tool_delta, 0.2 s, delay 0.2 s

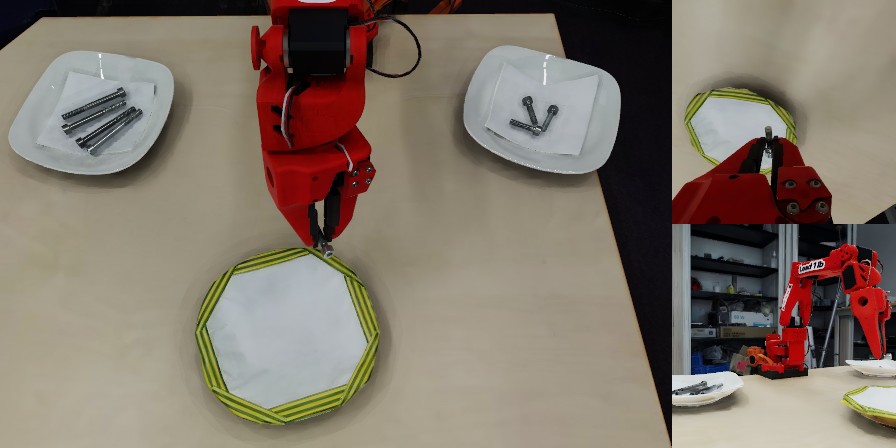R -1 380 201, -1 97 -24, 92 10 37, 5. Camera 457, 0 88 47, 100 0 0

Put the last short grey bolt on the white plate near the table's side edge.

R515548489497496511495
